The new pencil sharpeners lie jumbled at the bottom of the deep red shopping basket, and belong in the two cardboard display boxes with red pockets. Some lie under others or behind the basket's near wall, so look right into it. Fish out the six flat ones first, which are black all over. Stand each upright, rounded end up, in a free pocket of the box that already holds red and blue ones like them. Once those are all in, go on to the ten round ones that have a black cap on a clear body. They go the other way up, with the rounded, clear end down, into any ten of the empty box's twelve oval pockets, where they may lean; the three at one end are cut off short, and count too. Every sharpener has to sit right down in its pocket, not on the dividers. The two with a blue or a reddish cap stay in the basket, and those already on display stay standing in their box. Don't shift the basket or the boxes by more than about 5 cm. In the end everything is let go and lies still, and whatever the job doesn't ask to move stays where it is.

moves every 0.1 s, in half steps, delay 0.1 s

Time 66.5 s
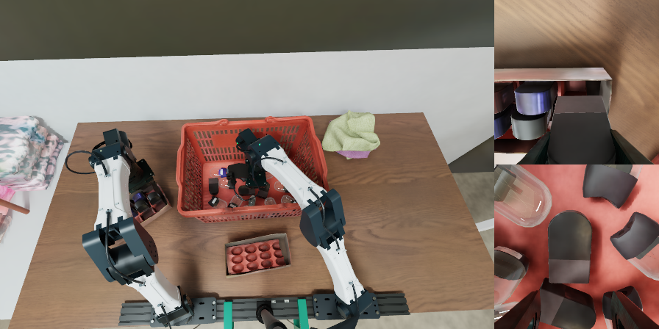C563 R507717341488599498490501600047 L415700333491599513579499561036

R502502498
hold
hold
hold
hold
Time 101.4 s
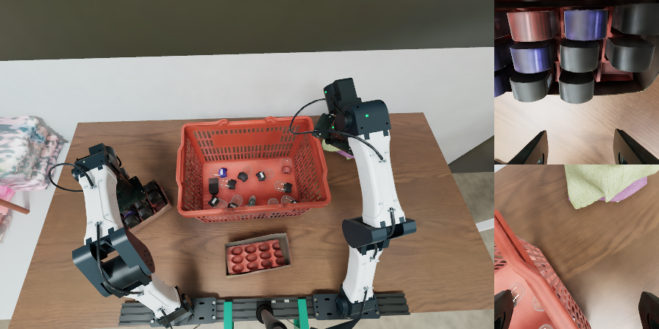C563 R568660355519589541586505450082 L415695315498600499580502559046

L591348534533526520506
L599360533535528520500
L613378531533534518500
L621390530531536515500
L633418530525540513500
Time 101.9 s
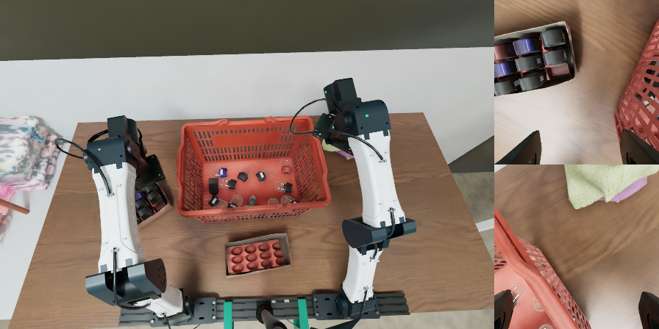C563 R568660355519589541586505450082 L436669324491597521591500541053

L639438530522542511500
L639480532508540510500
L632512540498536510500
L600576547479524511500
L570620545465514510500
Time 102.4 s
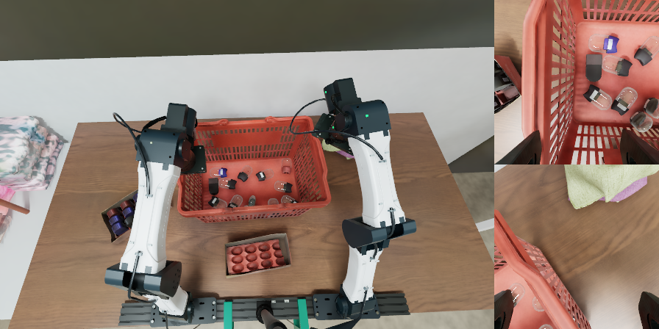C563 R568660355519589541586505450082 L468665333495595529600502509053

L534636538468504509500
L517636533474500507500
L507622516480500507500
L504614508484500505500
L502610504488500505500
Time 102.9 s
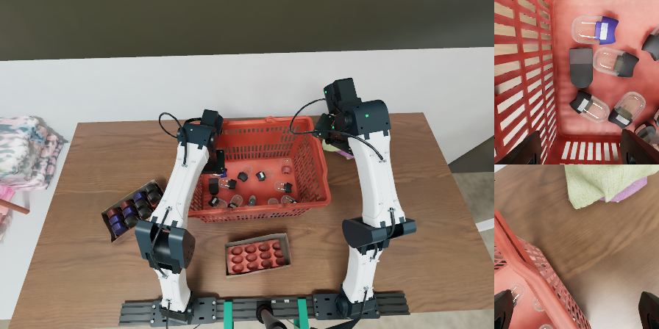C563 R568660355519589541586505450082 L472689340493599514600506508053

L502608500490500504500
L500610498490502504500
L498610496490502504500
L498596494490502504500
L498580492490502504500
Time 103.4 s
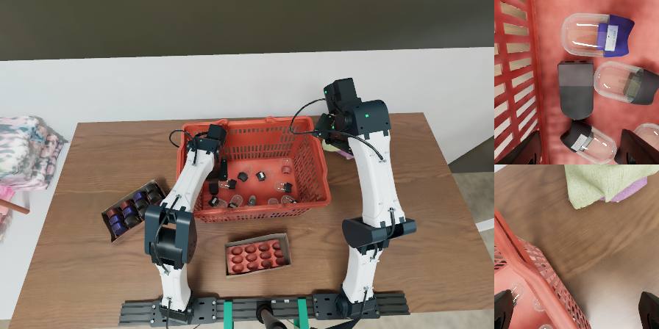C563 R568660355519589541586505450082 L473710343492599512599507508053

L500550492492502504500
L500528492494502504500
L500516492
L500514492
L500514492
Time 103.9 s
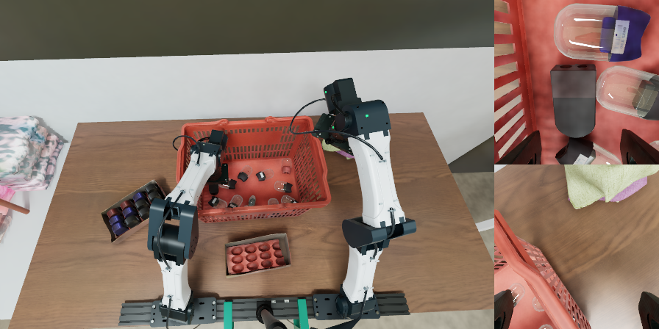C563 R568660355519589541586505450082 L473716343492599510599507508053

L500514492
L498512494
L498508496
L498506498
hold
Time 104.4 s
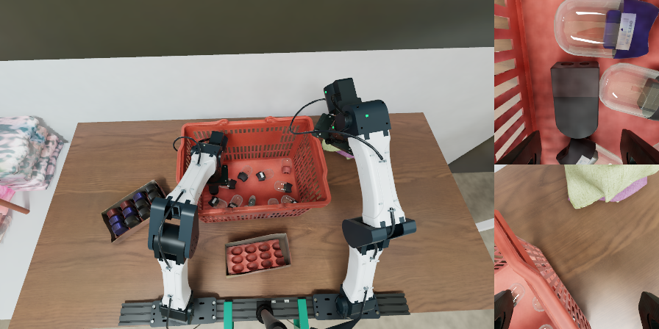C563 R568660355519589541586505450082 L472718342491599508599508508053

hold
hold
hold
L500512494496502500500
L499524488492500502500
L496544490488500503500
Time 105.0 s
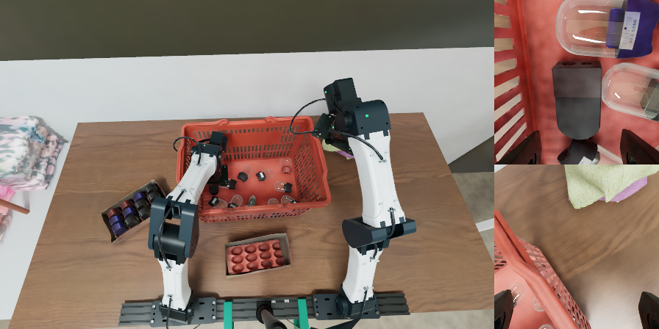C563 R568660355519589541586505450082 L472719342490599507599509508053

L496556496488500505500
L496548498490500506500
L496534500494500504500
L500512502
L502500504
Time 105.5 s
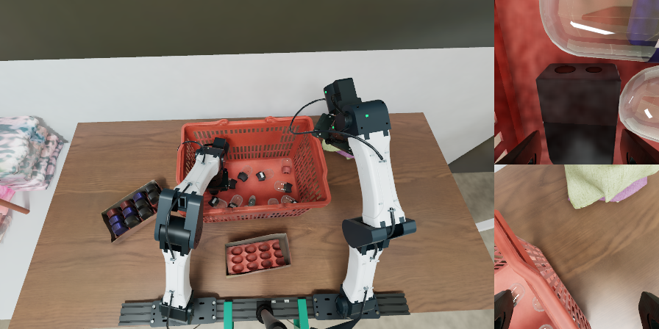C563 R568660355519589541586505450082 L471729340487599499599513507053

hold
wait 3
L502498502500500500492
L502498502500500500492
L502498502500500500484
L500498502500500500484
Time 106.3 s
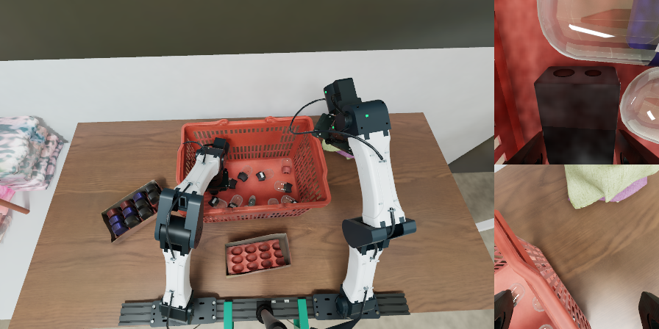C563 R568660355519589541586505450082 L471729340487599499599513507043

L500496502502500500484
L500496504502500500484
L500496502500500500492
L500496502500500500492
L500496504502500498492
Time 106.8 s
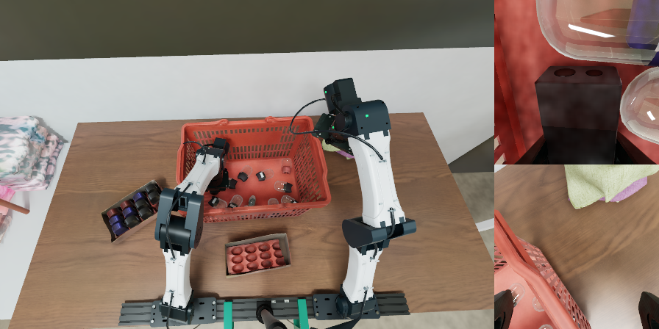C563 R568660355519589541586505450082 L471729340487599499599513507038

L502496506
L500496502
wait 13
L506472494502500496490
L511446486502500492490
L547422490504510490490
L580404496509518488490
L626426504511532488490
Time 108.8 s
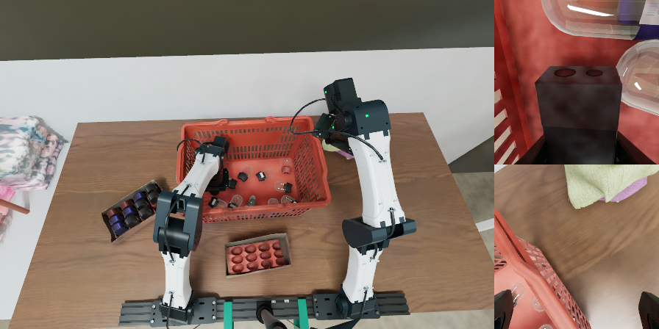C563 R568660355519589541586505450082 L474723339489599498599511505038

L654456499509538488490
L660486493504540490490
L657510487498540494490
L617554483490530498490
L581584484488522501490
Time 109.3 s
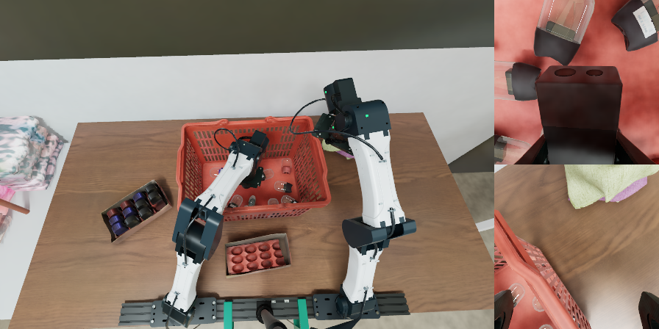C563 R568660355519589541586505450082 L505713340498600509598504479038

L537586486486512505490
L512574495490506506490
L502558498492502504490
L500550500492502504490
L498544494492502504490
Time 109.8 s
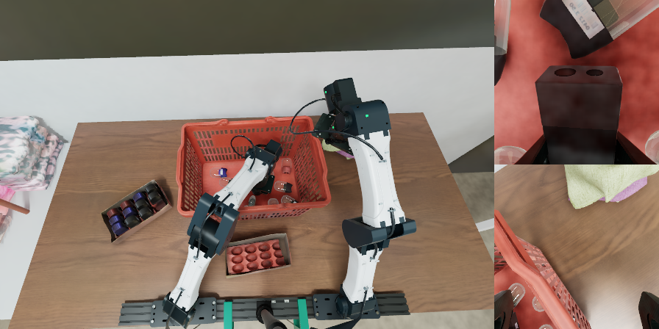C563 R568660355519589541586505450082 L513724338497600504596504473038

L498536496492502504490
L498526496494500504490
L498524496
L498524494494502504514
L496524494494500504511
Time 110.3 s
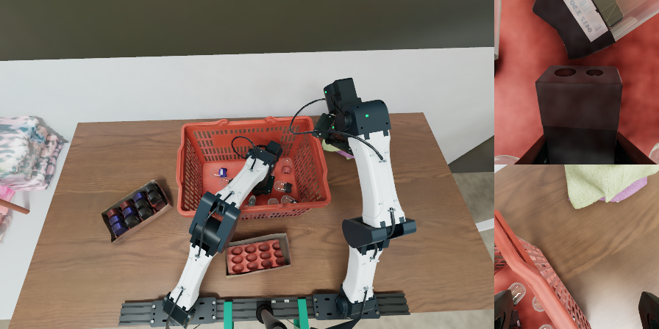C563 R568660355519589541586505450082 L513726339497600503596504473040

L496522494496500502507
L498512496
L498506496
L498506496
L498506496
L498506496
L498498496
L498490496
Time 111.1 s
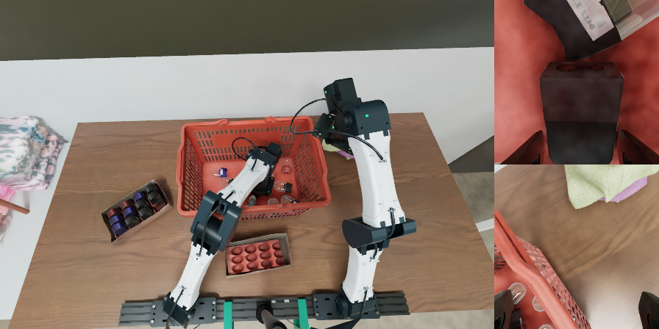C563 R568660355519589541586505450082 L513728338496600501596504472049

L498476498502500498500
L500460500506502496500
L500432500506502496500
L500404498506502496500
L498358506514502491500
L499320518525504483500
L483300513535510476518
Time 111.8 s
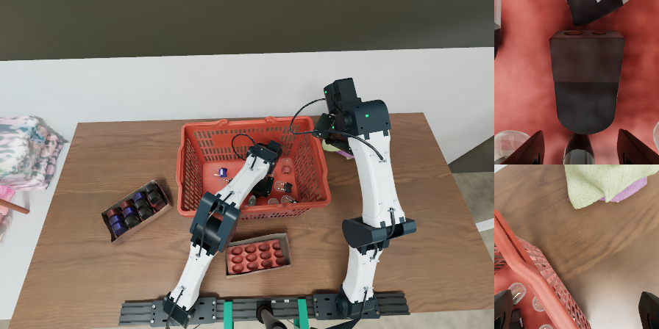C563 R568660355519589541586505450082 L511721335494600497596505471049

L469298511541514470518
R470498489498492500492 L446308496545518472509
R439496479498484500492 L435328485547522476500
R397502465496472502484 L433350469551528480500
R362508452494464504484 L434358457555534485500
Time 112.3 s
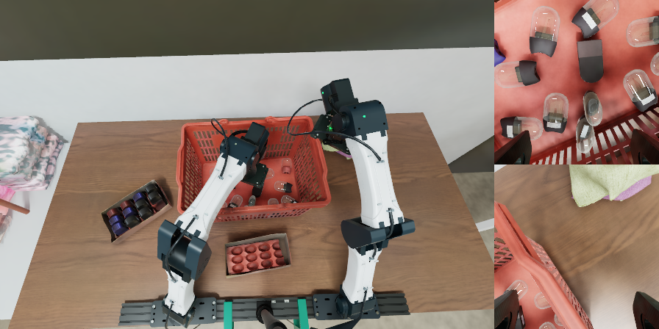C563 R563660354517589541588505453071 L504687335512597522593498462066

R356536447486464507491 L433370439560538491500
R362554452483468511500 L435378429566540497500
R382582461473478513500 L436394415568540505500
R395602467467484513500 L438408409572538511500
R403626479461490512500 L438422405573536517500
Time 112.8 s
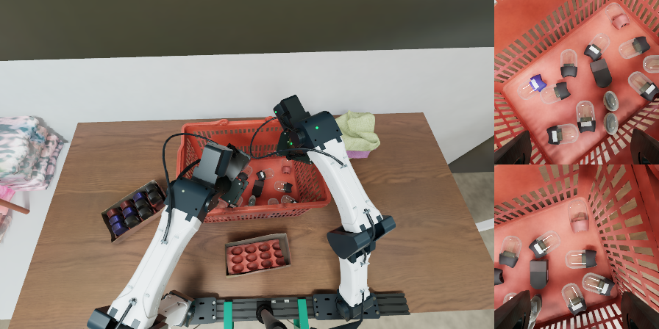C563 R536670347505594534596505473059 L492664322527578556582513444066

R404658488453494510500 L438432401573532521500
R412670490454496508500 L444444407567526525500
R418662492461498510500 L452452418563522525500
R436640493473498511500 L463466438549514522500
R455632486480500507500 L470478455537510520500
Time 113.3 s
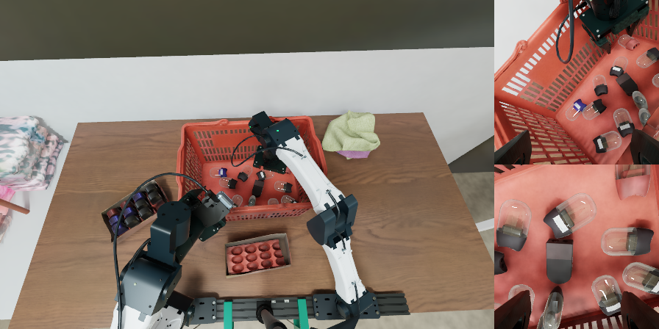C563 R520700348498599511597505475059 L481652304533548581568548444066

R473612479482500501500 L481484475521506513500
R485594475484498499500 L488492489512502509500
R489560477488498497500 L494494494506500502500
R493536480490498498500 L494494494
R493522482492498498500 L494492494
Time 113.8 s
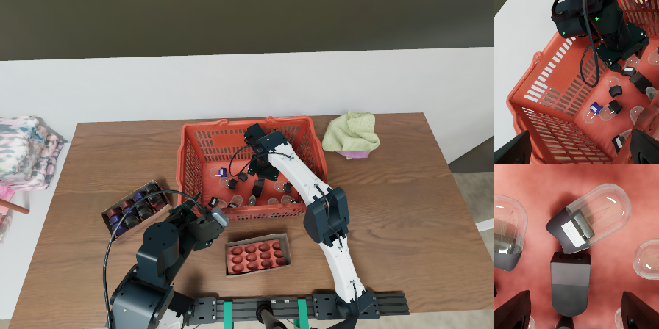C563 R517716348496600506597506475059 L479651300533541585562558448066

R493522482494498498500 L494490494
R491522482494498498500 L496492496
R493522482492498498500 L496496498
R493514486
R496512490
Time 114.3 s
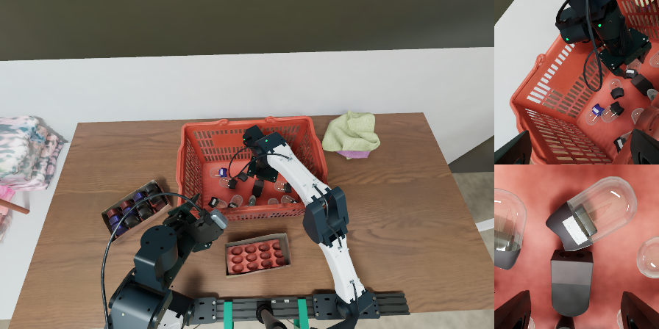C563 R516717347496600505597505475059 L479650299533539586563559449066

R500508492
R502502496
R502502496
hold
R498502494502504504500
R494502492506508506500
R490510498506506506500
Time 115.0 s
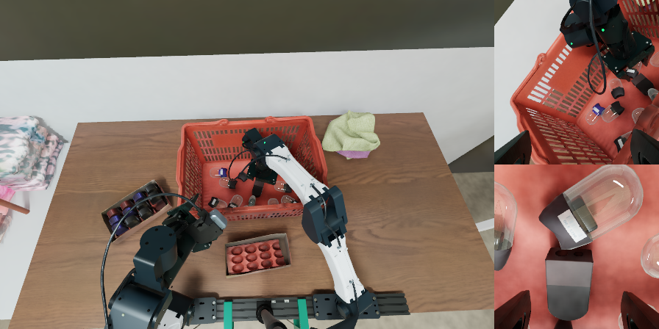C563 R517724345498600501596502474059 L478650299533539586563559449066

R484500509508504508500
R483504515506502506500
R491524512502502504500
R494532510500500502500
R498536504498500500500
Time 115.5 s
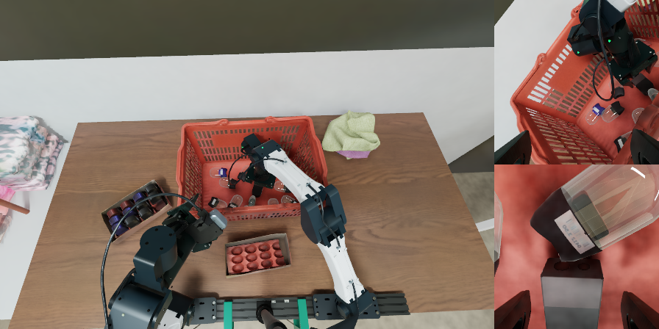C563 R515728345496600502596505472059 L478650299533539586563559449066

R500522502
R498508506
R498500508
R496500508
R498500508
R498498508
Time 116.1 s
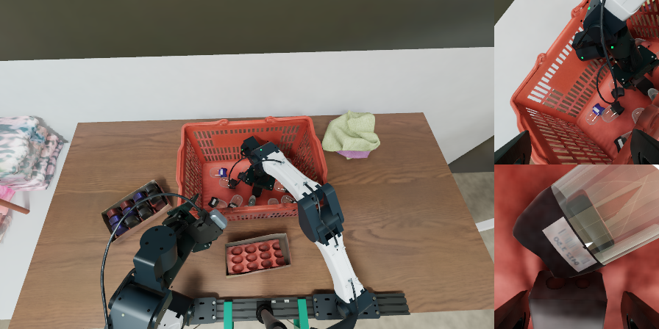C563 R515731345496600500596503472059 L478650299533539586563559449066

R498500506502500500492
R500500504500500500492
R500500504500500500484
R498498504500500500484
R498494506502500500484
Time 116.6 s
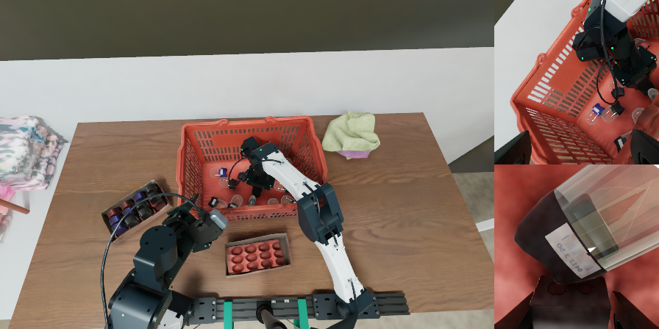C563 R515732345496600500596503472042 L478650299533539586563559449066

R498492506502500502484
R498494504502500502484
R498494504502500500492
R500494504502500500492
R500494504502500500492
